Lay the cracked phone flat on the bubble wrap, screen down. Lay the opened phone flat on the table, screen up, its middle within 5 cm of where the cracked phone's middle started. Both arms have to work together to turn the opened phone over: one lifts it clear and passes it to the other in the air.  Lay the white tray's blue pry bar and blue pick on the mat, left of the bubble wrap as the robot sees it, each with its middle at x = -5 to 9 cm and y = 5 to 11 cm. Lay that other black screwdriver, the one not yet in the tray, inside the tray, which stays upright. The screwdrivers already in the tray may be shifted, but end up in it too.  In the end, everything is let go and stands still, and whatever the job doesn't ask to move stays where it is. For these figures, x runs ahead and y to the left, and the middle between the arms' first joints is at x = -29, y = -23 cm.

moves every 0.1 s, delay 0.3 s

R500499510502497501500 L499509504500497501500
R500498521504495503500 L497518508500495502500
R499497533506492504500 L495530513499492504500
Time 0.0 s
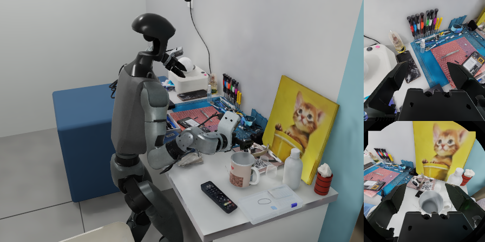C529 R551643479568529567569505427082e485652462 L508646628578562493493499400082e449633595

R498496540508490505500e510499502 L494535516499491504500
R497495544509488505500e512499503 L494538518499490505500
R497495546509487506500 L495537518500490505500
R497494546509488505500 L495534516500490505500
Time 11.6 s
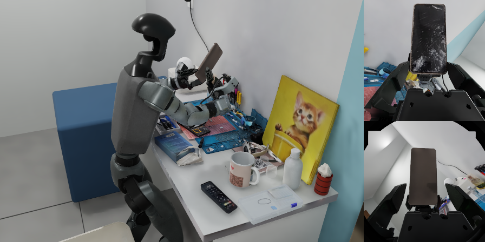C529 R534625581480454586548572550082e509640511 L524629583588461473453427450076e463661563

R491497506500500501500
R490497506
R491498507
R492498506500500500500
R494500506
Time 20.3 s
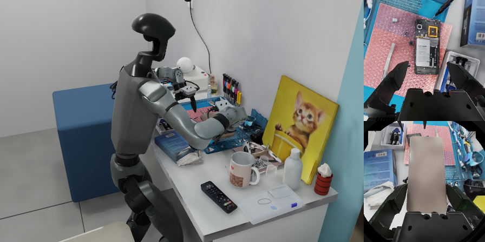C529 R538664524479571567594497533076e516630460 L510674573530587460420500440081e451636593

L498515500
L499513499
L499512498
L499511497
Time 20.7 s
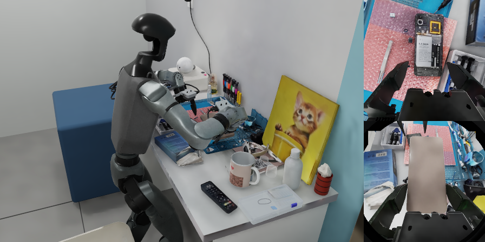C529 R538664524479571567594497533076e516630460 L510678573530587460420500440081e451638593

L499511497
L499510498
L499509498
L499506498500500501472
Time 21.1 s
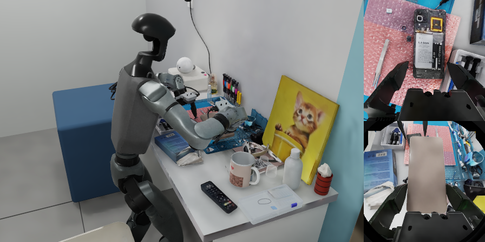C529 R538664524479571567594497533076e516630460 L510681573530587460420500440081e451639592

L499504498500500501472
L499503499499500501483
L499503499499500501483
L498503499499500501483
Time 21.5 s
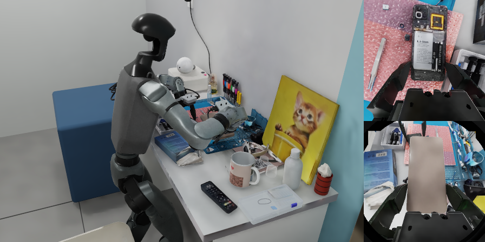C529 R538664524479571567594497533076e516630460 L510683573530587461420500440071e451640592

L498502499
L499502499
L498502499
L498502499
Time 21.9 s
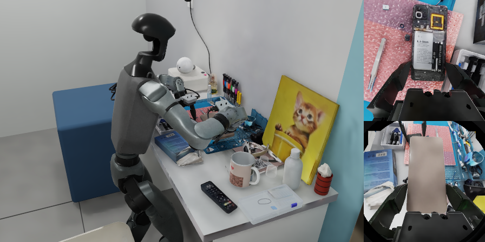C529 R538664524479571567594496533076e516630460 L511683573530587460420500440071e451639592

L498502499
L499502499
L499502499
L498502499
L498501499
L498501499
L499493503
L499484506499499500490
L503474515497497496490
L510465520495495490490
L516463525492494484490
L519464530491492482490
L515472523493494486490
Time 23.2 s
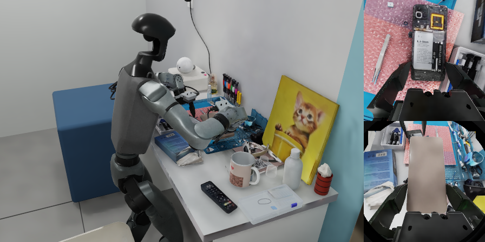C529 R538664524479571567594496533076e516630460 L510678576532585459423499437071e450638592

R495503508499498500490 L514475519493493487490
R490506516498497500490 L512477516492491487490
R483512525496496500490 L512480513490487486490
R480516527494496500490 L511483508489485487490
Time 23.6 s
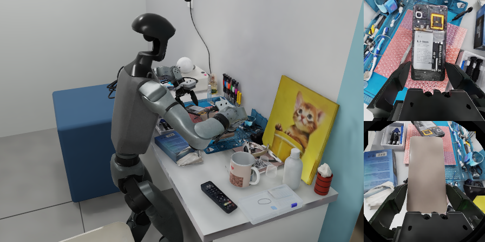C529 R538664525479571567594496533076e516630461 L515670585548576456429503429071e448638592

R478517530493496500490 L510485504489483489490
R479517529493496499490 L509485503489483490490
R479518529493496499490 L509485502489484490490
R479518529493495499490 L509486502489484489490
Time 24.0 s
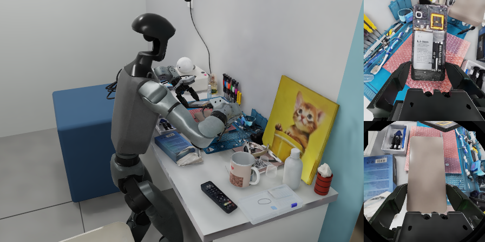C529 R532667536475573564592498538076e519633468 L518667588564563457444500417071e446642589

R480518529494495500490 L508486502489484489490
R482519528493497499490 L507486501489484490490
R489515516495498499490 L506487501494490492490
R491515513496499499490 L506487501494490492490
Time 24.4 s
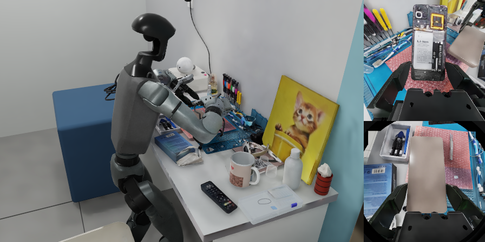C529 R523672549471577557589500545076e521635479 L520665589580550465465490407071e444647584

R493515513497500499490 L506488501493489492490
R493511513 L505489499494491493490
R496511509 L505488500494491493490
R497511508 L505487500493489492490
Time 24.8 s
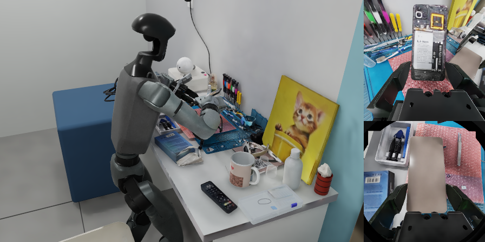C529 R520675554470578554589502546076e521637485 L522664590586542472478483404071e444651580

R496508507 L504489499494491492490
R496507507 L504488500494490492490
R497507506 L505488500493488491490
R497506505 L505488499494492492490
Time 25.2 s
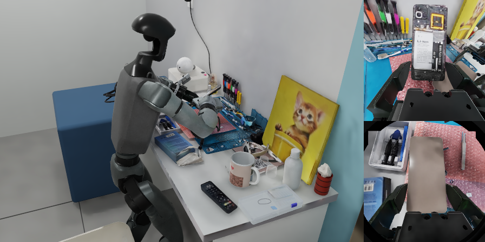C529 R518678557470579554589503545076e520638489 L523662591592535481490475404071e445655574

R497506504 L504488499495493493490
R498507503 L504488500496492494490
R497508503 L504488498497494494490
R497509501 L504488498500499495490
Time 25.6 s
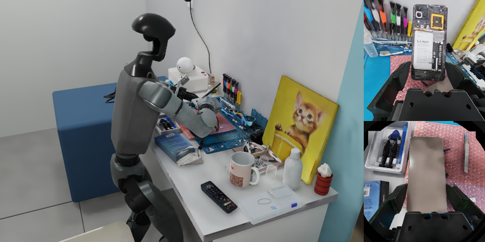C529 R518680559471579553589502545076e519639491 L524662592595530491501467405071e445658569

R498508500 L503489497501501496490
R497507500 L503490497501502496490
R497507501 L503490497501502496490
R497506500 L503490497501502496490
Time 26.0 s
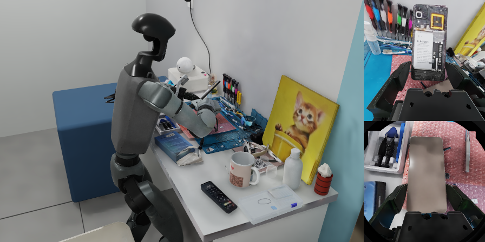C529 R518682559471580553589502545076e519639492 L524661592596527496506464407071e446659566

R497504500 L502492497501502497490
R497503500 L501494498
R497503500 L501497499
R497503499
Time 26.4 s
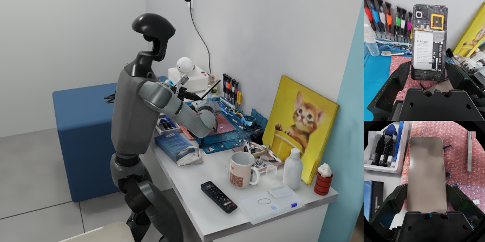C529 R518683560471579554589502545076e519640492 L524660591597525495504464407071e446659567

R497503499
R497502499
R497502499
R498502499
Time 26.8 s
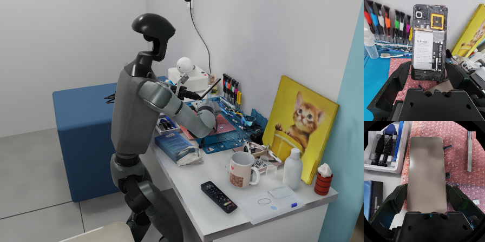C529 R518683560472579554589501545076e519640492 L525659591597524494503464407071e446659567

R499502499
R499502499
hold
hold
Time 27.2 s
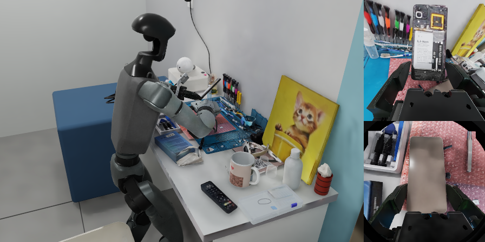C529 R518683560472579554589500546076e518640492 L525659591597524494503464407071e446659567

R500501499499500500514
R500501499499500500507
R500501499499500500505
hold
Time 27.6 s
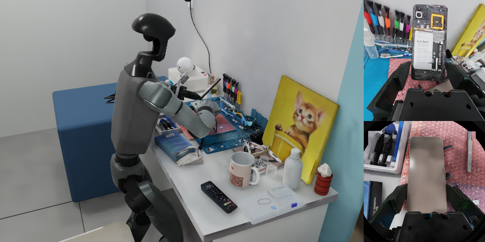C529 R518683560472579554589500546078e518640492 L525659591597524494503464407071e446659567

hold
hold
R503492497
R504484494500501501500
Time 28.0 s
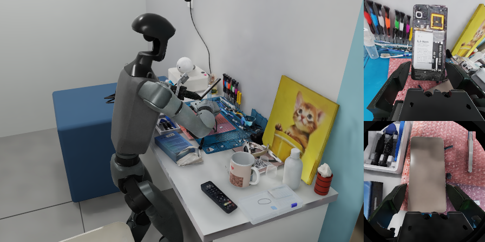C529 R517683560472579554589500546080e519640492 L525659591597524494503464407071e446659567

R505479495502505504500
R506475500505508507500
R506479506507512511500
R507483508508515513500
R507486510508517514500
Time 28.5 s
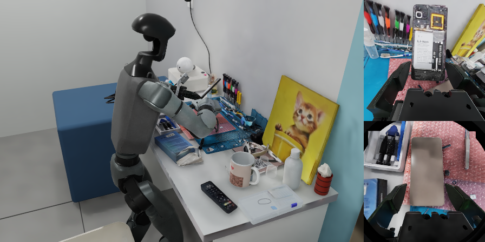C529 R518679558471579555590503542080e519640490 L525659591597524494503464407071e446659567

R508486510508518514500
R509486509508518514500
R508486509508518514500
R508486509508518513500
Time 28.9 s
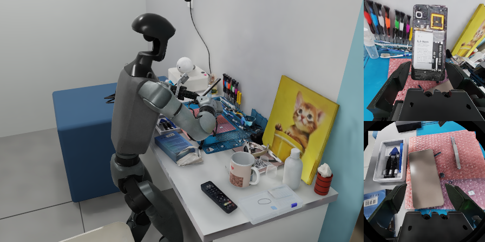C529 R519676560470569566595516527080e517642489 L525659591597524494503464407071e446659567

R508485509509517513500
R508485509509517513500
R508485509509517513500
R508480513508517513494
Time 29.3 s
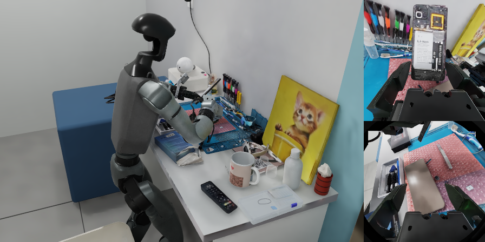C529 R522673563475559577595531507080e513646489 L525659591597524494503464407071e446659567

R510475516508517513494
R512465523508516514477
R514458527508517514480
R514456530507516513470
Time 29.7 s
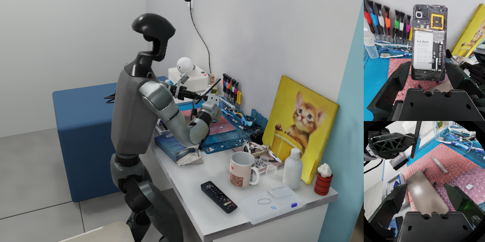C529 R525667568485547587587548489072e508648495 L525659591597524494503464407071e446659567

R513459529506515513480
R511472525504511510485
R507483523502507507494
R503493514501504503500
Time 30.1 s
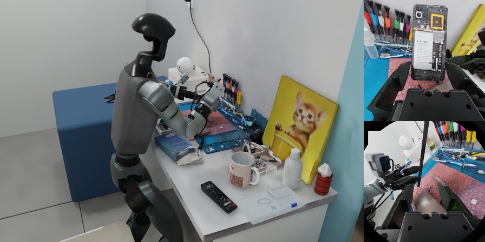C529 R529654578495539592577560479040e506647504 L525659591597524494503464407071e446659567

R501497513
R501500512
R500501514
R498499514501499497500
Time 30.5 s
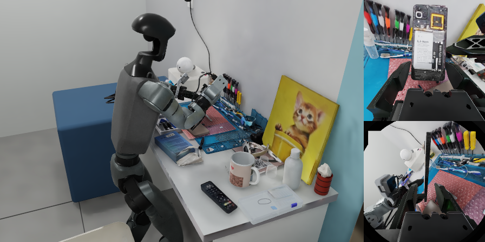C529 R531651584499537593571566475035e506643511 L525659591597524494503464407071e446659567

R497498512501498497500
R497497511501498498500
R498497511
R498497511
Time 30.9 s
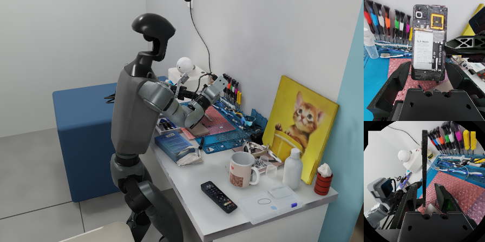C529 R531653587500537593570566474035e506642512 L525659591597524494503464407071e446659567

R498497509
R498497508501499497500
R498495506501499497465
R498494505501499497465
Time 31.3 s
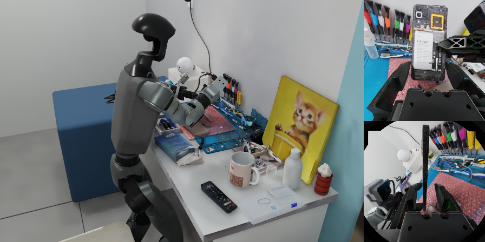C529 R531654590499537593570566474035e506641513 L525659591597524494503464407071e446659567

R498493504501499497479
R500495503501499497493
R500495503501499497493
R500495503501500497493
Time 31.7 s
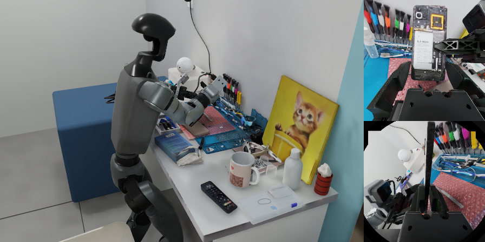C529 R530654591498537593570567475007e506640514 L525659591597525494504464407071e446659567

R501496502
R500495502
R500497501
R500497501
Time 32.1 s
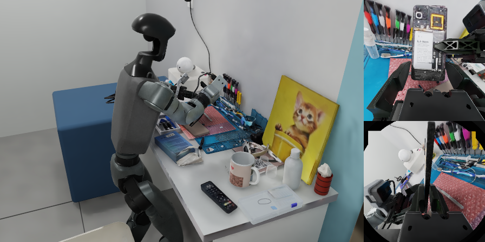C529 R530653591498536593571566476007e506640514 L525659591597524495504464407071e446659567

R500497501
R500497501
R500497501
R500497501
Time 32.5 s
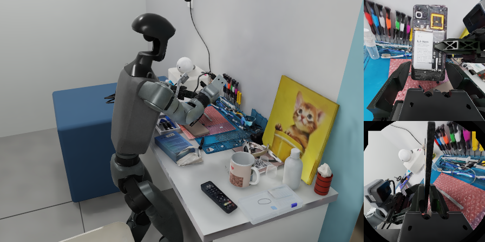C529 R530653591498537593572565476007e506640514 L525659591597524495504465407071e446659567

R500498501 L499501499500500500514
R500498501 L499501499500500500512
R500498501 L499501499500500500509
R498497501 L499503501
R498498501 L499503501
R499498500 L499502502
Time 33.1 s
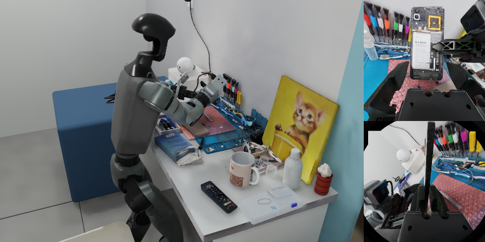C529 R531653591500538593572564474007e506640514 L525658591597523494502465406081e446659567

L500502501
L491504500
L483506499500499499500
L477505497500499497500
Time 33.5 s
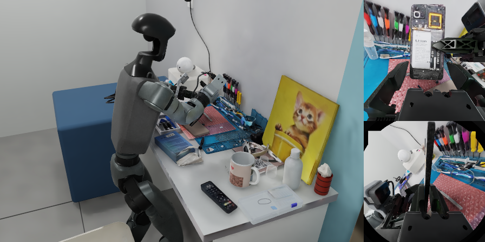C529 R531653591500537593572564475007e506640514 L525658591597523494503465407081e445658566

L478501499502499495500
L485499500502499496500
L489496501502499496500
L489495501501499496500
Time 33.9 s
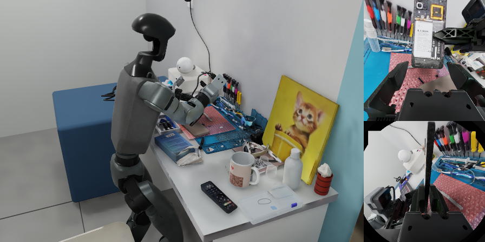C529 R531653591499537593572565475007e506640514 L518662590597523495504463407081e441658563

R500500500500496489493 L487496501501499496500
R500500500500492478493 L488496502501499496500
R500501501501486460493 L490495501501499496500
R499503501501482450493 L491496501501498496500
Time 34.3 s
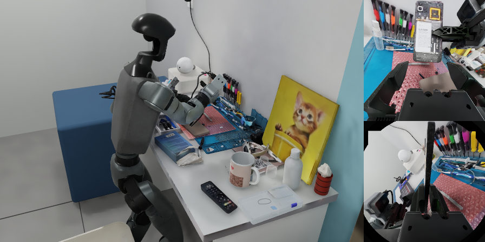C529 R530652591499536593573564476007e507640513 L514661590598519496504464407081e437657559

R498502502501479440493 L491497501500498496500
R497501502502477436493 L492496501500499495500
R497500502502476434493 L492497502501499496500
R497499502503476433493 L493499502500499497500
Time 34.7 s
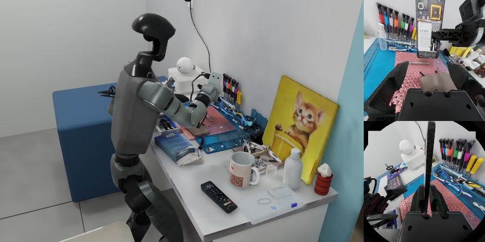C529 R531653591500537593598517494007e511640508 L510661590599515498504464407081e435657556

R498499502503476433493 L495499501
R500500501503477433493 L497500501
R501499501503477434493 L498500501
R502500501504477434493 L498500501
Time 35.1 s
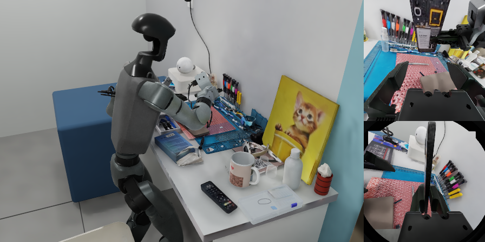C529 R529653591499536593573436526007e517637503 L509660590599511499503465406081e434656555

R503500500504478436493e509485500 L498500501
R504501500504479437493e508486500
R506499500504481442493
R509498500504483446493
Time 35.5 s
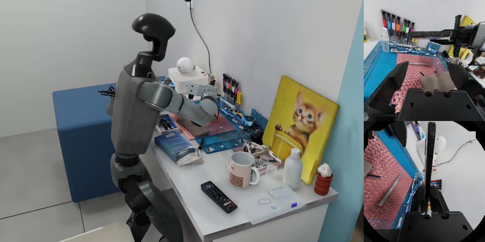C529 R528653591498535593508407535007e521632502 L508660590599511499503465406081e434656554

R509498500503487456493
R508496500504489463493
R508493501504494478493
R509492501504499489493
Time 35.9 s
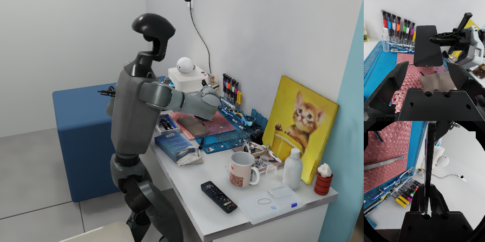C529 R528655591497537593443423529007e523628503 L508660591599511499503464407081e434656554

R510491502504502497493
R510489502505502498493
R511490502504503499493
R511490502504503499493
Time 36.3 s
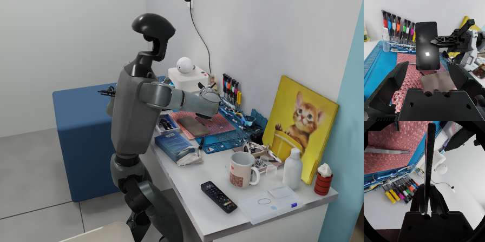C529 R527656590496537593428434523007e524626503 L508660591599511499503464407081e434656554

R510492502503503499493
R506495501
R503498500
hold
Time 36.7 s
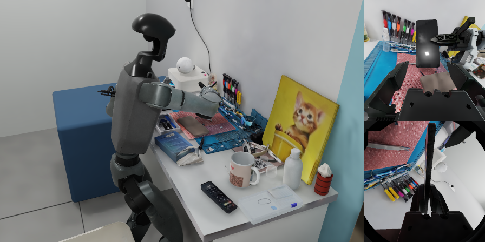C529 R529654591498535594428434523007e524626503 L508660591599511499503464407081e434656554

hold
hold
hold
L506501499
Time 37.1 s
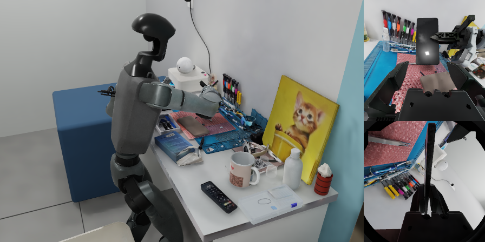C529 R530654591499534594428435523007e524626502 L508660591599510499503464407081e435657555

L512502499
L517504499499499500500
L518505498
L516505498
L515505498499500501500
L512506498
L511505498
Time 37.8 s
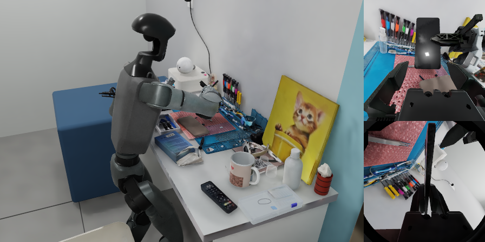C529 R530654591499534594428435523007e524626502 L514660590600510500504463407081e438658555

L509505497
L509504498
L508504498
L509503498
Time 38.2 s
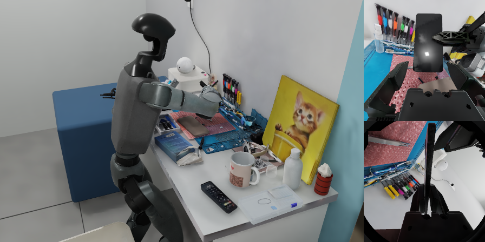C529 R530654591499534594428435523007e524626502 L517662590599510500504462408081e440659556

L508503498
L508502498
L506501498501500500473
L504500498501500500472
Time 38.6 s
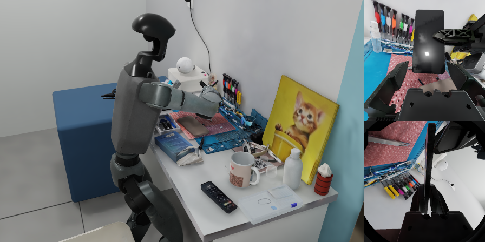C529 R530654591499534594428435523007e524626502 L519663590599510500504462408081e442659556

L503500499501500500483
L502500499501500500483
L502499499501500500483
L502499499
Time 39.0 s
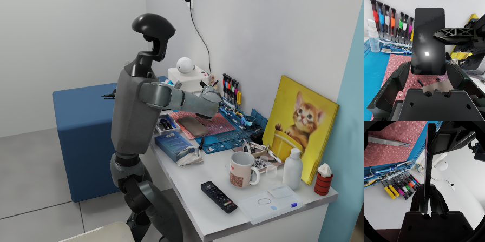C529 R530654591499534594428435523007e524626502 L520663589599510500504462408071e442660556

L502499499
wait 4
R499500501500499500522
R499500501500499500522
R499500500500499500516
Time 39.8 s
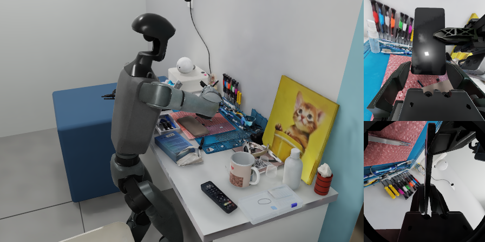C529 R530653591499534594428435523009e524626502 L520663589599511501505463407071e443660556

R501501499 L500497499
R501501499 L500497499
L500498500
hold
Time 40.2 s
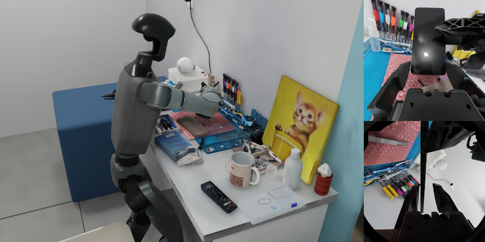C529 R530653591499533594428434522027e524626503 L521664589599512501506463407071e443660556

R501496486500500500509 L499502510
R501490472500500500509 L499505520
R500491476500507521506 L496504532502497502490
R492494491500513542500 L493502537503495504490
